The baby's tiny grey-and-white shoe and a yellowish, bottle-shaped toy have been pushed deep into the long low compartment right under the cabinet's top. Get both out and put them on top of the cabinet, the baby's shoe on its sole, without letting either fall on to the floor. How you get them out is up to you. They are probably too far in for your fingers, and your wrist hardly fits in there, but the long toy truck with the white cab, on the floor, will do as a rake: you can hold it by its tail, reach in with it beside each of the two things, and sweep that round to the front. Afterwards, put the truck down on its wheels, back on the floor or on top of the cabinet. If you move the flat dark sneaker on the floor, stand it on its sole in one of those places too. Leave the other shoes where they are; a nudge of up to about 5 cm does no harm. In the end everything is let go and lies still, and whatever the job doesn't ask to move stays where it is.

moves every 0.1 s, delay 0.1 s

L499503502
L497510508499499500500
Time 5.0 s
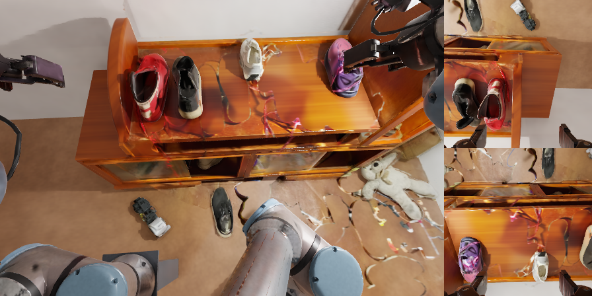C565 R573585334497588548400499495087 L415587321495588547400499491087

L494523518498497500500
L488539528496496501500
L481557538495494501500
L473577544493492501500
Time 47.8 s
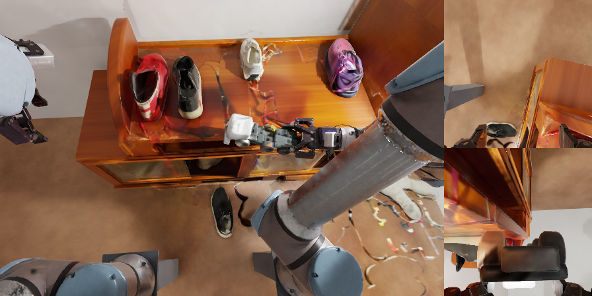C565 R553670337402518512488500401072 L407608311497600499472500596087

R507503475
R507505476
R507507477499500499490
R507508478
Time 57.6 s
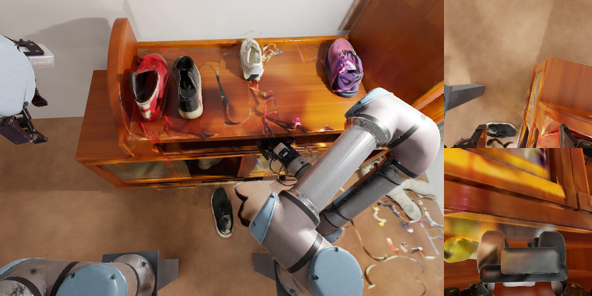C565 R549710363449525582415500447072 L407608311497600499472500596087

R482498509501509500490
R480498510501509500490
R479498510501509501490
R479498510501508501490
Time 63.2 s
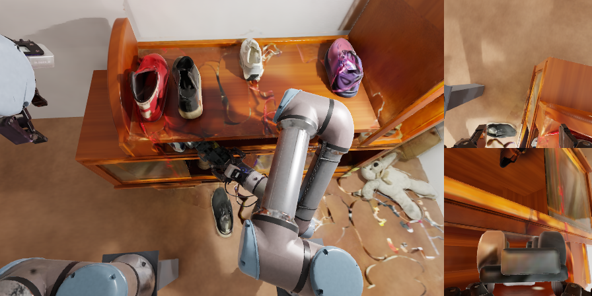C565 R496709339428524565433500425072 L407608311497600499472500596087

R497499497
R497499496
R497499496
R497499496
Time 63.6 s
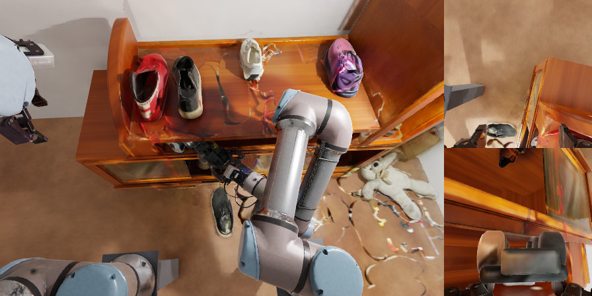C565 R495709338428524565433500425072 L407608311497600499472500596087

R498500497
R498500498
hold
hold
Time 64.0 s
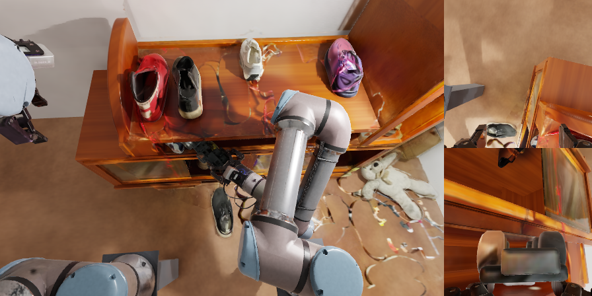C565 R495709338428524565433500425072 L407608311497600499472500596087

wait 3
R505499505501499501490
R509499509501498502490
R513499512502497502490
R516499515502497502490
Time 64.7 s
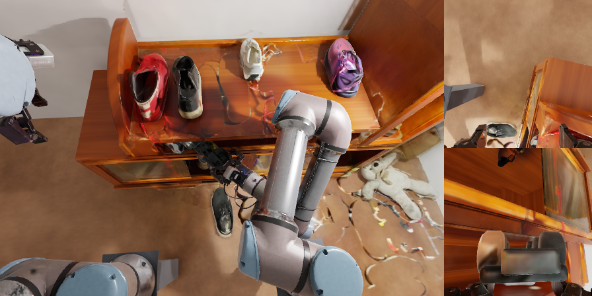C565 R495709338427523565434500425072 L407608311497600499472500596087

R517499516501497501490
R518499516
R519499516
R519499516500498500490
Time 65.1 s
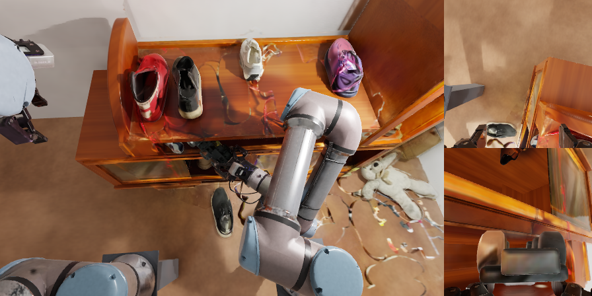C565 R499709342425522563436500424072 L407608311497600499472500596087

R520499515
R520499514500497500490
R521499514
R521499513
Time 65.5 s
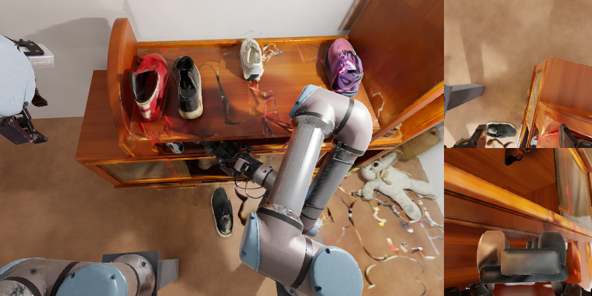C565 R504710345424522562437500422072 L407608311497600499472500596087

R521499512500498501490
R522499511
R522499510500498501490
R523498509
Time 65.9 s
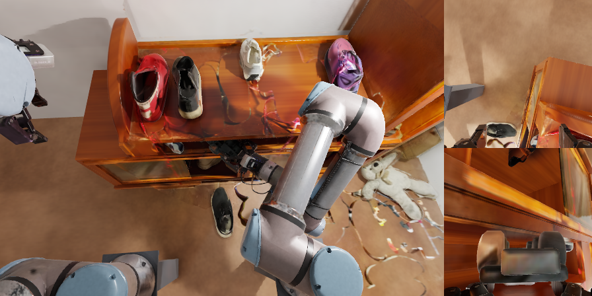C565 R509710348423522560438500421072 L407608311497600499472500596087

R523498508
R523498508500498500490
R523498507
R524499506
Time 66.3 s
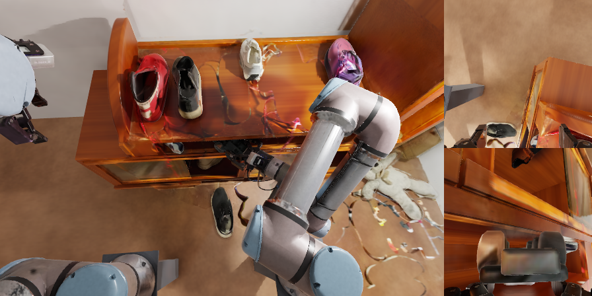C565 R514710351422521559439500421072 L407608311497600499472500596087

R523499505
R523499503501499500490
R524498502
R522498501
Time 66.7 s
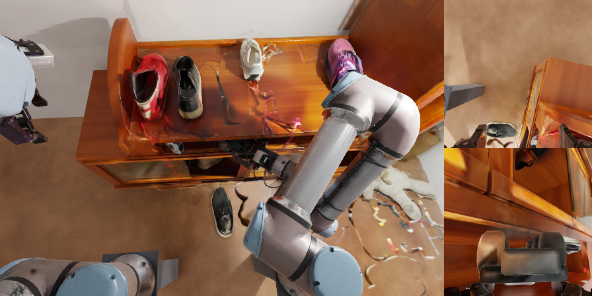C565 R519710352422522558440500420072 L407608311497600499472500596087

R522498501500499500490
R522498500
R521498500
R521499498
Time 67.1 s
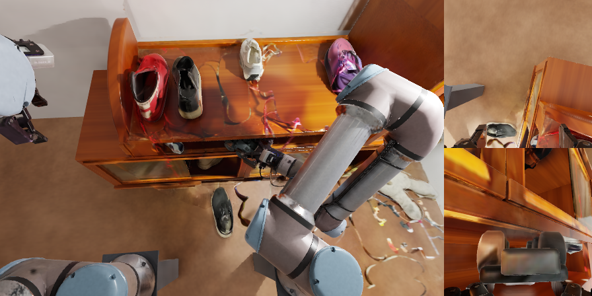C565 R524710352421522558441500419072 L407608311497600499472500596087

R522499498
R522499497500499501490
R523499496
R523498496
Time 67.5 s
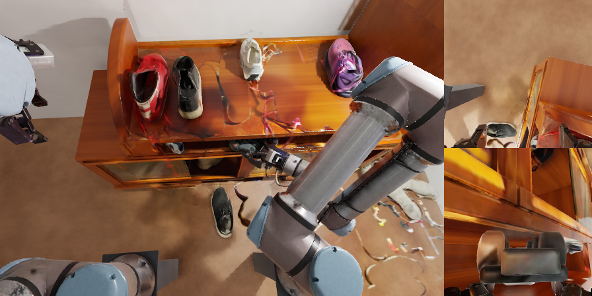C565 R529710352421522557441500419072 L407608311497600499472500596087

R523498495
R524498495
R524498494
R524499494
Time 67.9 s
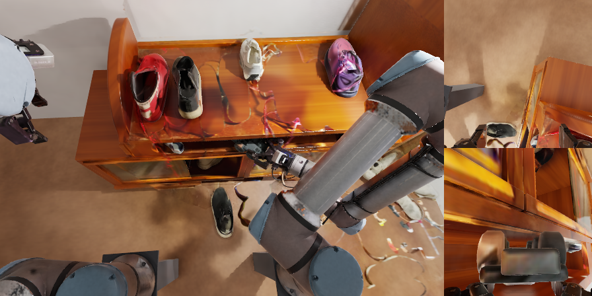C565 R536710351421521557442499419072 L407608311497600499472500596087

R524499493
R524499493
R523499492
R523499492
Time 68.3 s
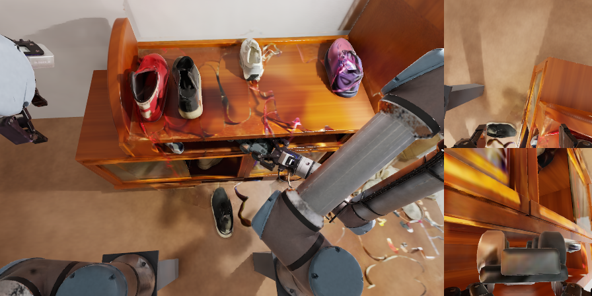C565 R541710350420521557442499419072 L407608311497600499472500596087

R523499492
R523499492
R523498491
R523498491
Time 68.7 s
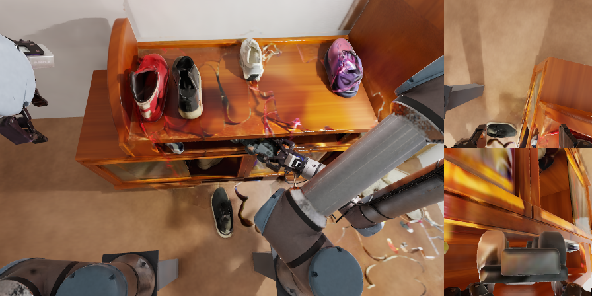C565 R546710348420521557442499419072 L407608311497600499472500596087

R523498491500501500490
R523499491
R524499491501502500490
R523499491
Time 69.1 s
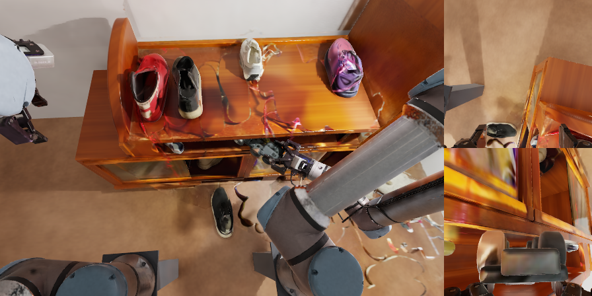C565 R551709346421521557442499419072 L407608311497600499472500596087

R523499491
R523499492500502500490
R523499492
R524499492500503500490
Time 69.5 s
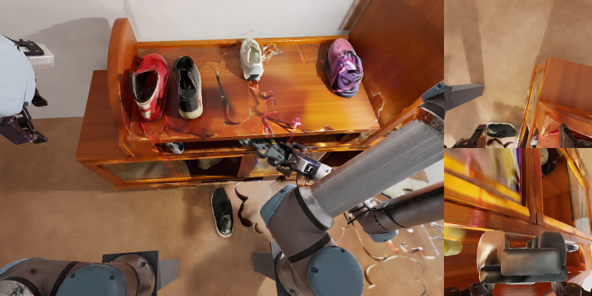C565 R557709344421521558440500420072 L407608311497600499472500596087

R524499492
R524499492
R524499493500503500490
R524499493500503500490
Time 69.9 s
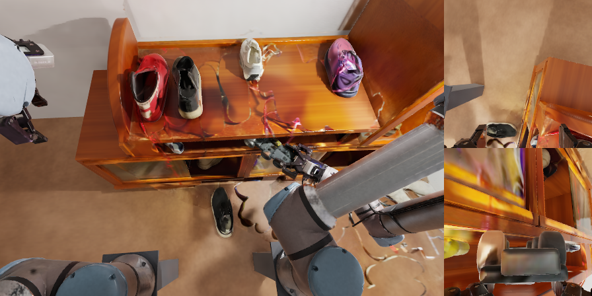C565 R563709342423521560439500421072 L407608311497600499472500596087

R524499493500504500490
R524499493500504500490
R524499493500505500490
R524499494500505500490
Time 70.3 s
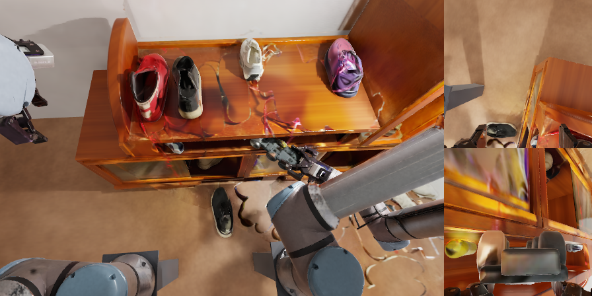C565 R568709341424521562437500422072 L407608311497600499472500596087

R524499494500506500490
R524499494500506500490
R524499495500506500490
R524499495500507500490
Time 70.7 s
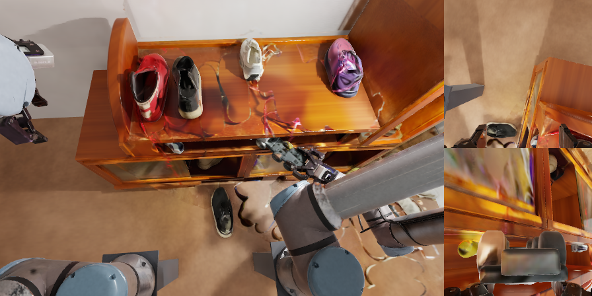C565 R574709339427521565433500426072 L407608311497600499472500596087

R525499496500507500490
R525499496500508500490
R525499497500509500490
R525499498500510500490
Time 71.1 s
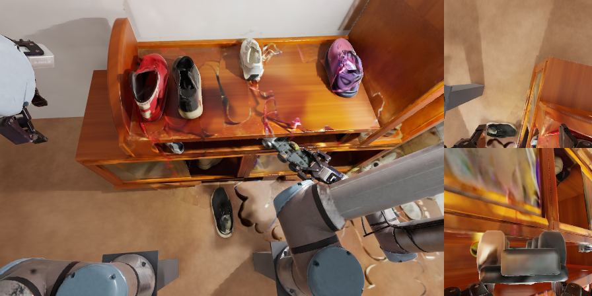C565 R580710338431521569429500430072 L407608311497600499472500596087

R524499499500511500490
R525499500500513500490
R524499501500514500490
R523499501500514500490
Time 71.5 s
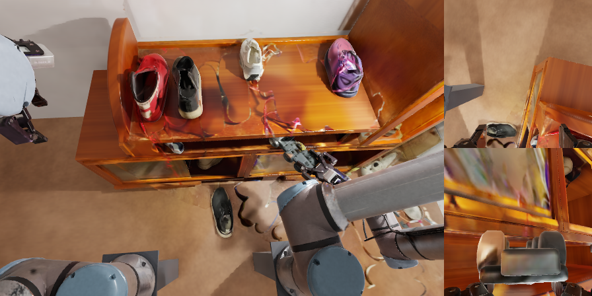C565 R586709338438522575423500436072 L407608311497600499472500596087

R518499501501512501490
R517499503501511501490
R515499504501511501490
R515499505500511501490
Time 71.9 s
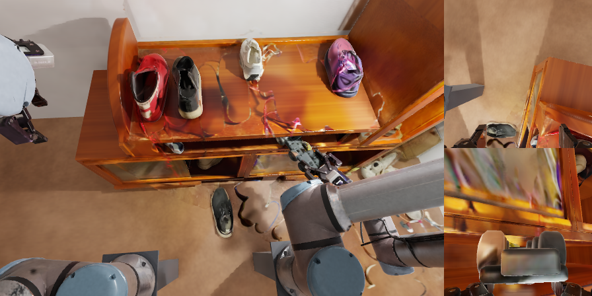C565 R591709338446521581417500444072 L407608311497600499472500596087

R514499505500511500490
R513499505500511500490
R509499504500508500490
R508499504500507500490
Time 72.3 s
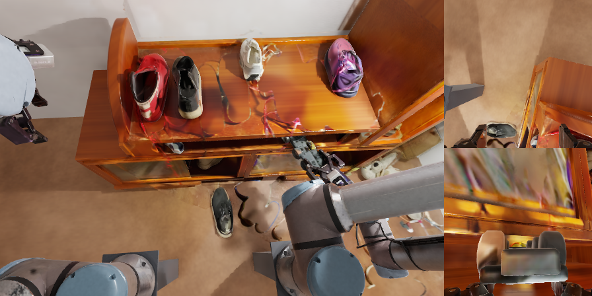C565 R595709340453521586412500452072 L407608311497600499472500596087

R507499505500506501490
R506499505500506501490
R506499506500506501490
R505499506500506500490
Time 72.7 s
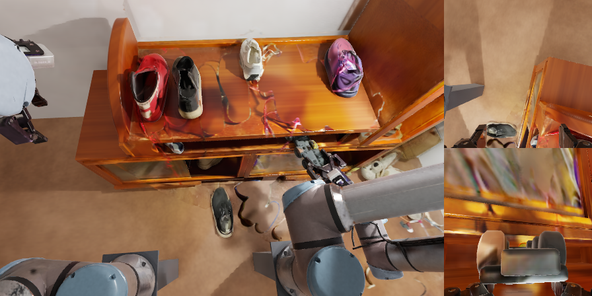C565 R597709341457521588410500456072 L407608311497600499472500596087

R505499505500505500490
R504499505500505500490
R504499504500504500490
R503499503500503501490
